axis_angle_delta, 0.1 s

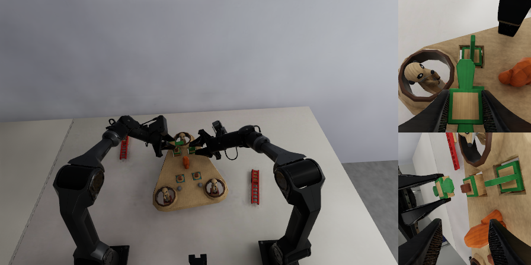R 376 -16 182, 17 86 -48, -20 -44 -87, 44. L 409 84 174, 12 -68 -72, -99 -15 -2, 30. Camera -96 -35 887, 62 0 -79, -3 -100 -3

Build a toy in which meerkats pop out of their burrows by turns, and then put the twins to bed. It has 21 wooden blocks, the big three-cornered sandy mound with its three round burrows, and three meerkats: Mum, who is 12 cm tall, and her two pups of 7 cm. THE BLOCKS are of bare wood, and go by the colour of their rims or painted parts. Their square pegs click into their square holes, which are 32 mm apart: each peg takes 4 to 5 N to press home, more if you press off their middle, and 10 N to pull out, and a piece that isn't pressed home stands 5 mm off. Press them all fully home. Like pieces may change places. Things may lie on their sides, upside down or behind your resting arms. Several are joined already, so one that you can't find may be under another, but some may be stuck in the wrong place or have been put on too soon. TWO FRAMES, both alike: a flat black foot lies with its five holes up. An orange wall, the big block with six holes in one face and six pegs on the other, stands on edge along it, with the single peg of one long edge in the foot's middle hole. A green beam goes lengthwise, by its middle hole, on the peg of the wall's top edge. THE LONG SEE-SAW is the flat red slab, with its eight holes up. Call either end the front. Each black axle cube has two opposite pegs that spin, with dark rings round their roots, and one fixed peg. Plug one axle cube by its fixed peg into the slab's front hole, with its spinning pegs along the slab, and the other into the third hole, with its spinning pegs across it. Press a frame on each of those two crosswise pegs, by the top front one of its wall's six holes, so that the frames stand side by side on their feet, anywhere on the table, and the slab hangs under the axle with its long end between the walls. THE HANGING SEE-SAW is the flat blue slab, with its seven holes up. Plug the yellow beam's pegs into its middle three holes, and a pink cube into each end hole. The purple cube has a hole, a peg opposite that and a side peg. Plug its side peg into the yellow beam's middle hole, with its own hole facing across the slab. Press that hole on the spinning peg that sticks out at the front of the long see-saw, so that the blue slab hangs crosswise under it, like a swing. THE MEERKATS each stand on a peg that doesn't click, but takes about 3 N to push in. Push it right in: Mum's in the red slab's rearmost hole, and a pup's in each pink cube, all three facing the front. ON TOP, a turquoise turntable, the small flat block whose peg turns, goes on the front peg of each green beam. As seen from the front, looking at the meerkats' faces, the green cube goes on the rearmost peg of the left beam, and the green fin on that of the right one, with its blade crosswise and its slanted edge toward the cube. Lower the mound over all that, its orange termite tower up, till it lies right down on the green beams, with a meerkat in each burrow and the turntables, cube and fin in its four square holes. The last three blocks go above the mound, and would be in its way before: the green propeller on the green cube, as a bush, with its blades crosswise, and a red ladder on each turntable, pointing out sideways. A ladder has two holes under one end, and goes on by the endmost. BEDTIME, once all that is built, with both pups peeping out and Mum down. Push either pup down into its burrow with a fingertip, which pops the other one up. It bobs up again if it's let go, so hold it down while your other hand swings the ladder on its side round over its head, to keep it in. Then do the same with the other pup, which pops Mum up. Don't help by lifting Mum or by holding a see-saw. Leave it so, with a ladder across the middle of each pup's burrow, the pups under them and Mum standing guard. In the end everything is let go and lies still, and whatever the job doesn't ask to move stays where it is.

right position: 0.0 0.0 -0.1; rotation: -0.43 0.72 -0.55 0.2; gripper: 4.4
left position: -0.5 -0.5 0.2; rotation: -0.59 0.72 -0.36 1.5; gripper: 0.0
